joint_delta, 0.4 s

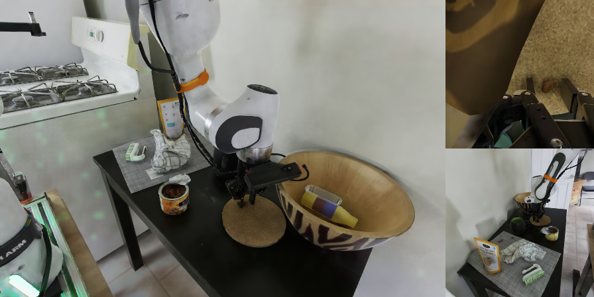R joints -30 27 11 -130 -10 157 -80, 507 -160 22, 0 1 -100, -93 36 0, 35. Camera 108 -441 503, 61 60 -53, 72 -69 4

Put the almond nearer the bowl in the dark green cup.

R500500500500504500498496
